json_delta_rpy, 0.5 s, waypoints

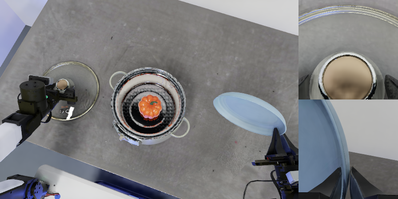R 392 -326 202, 92 39 -1, 39 -92 -1, 6. L 350 361 48, 69 12 -71, 17 -99 1, 67. Camera 196 -18 793, 27 9 -96, 33 -95 1

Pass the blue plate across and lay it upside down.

{"right": {"position": {"x": -0.1, "y": 0.3, "z": 0.4}, "rotation": {"roll": 0.0, "pitch": -0.1, "yaw": 0.1}, "grip": 0.00}, "left": {"position": {"x": -33.0, "y": -54.1, "z": 96.5}, "rotation": {"roll": 3.6, "pitch": -3.2, "yaw": -7.6}, "grip": 0.77}}
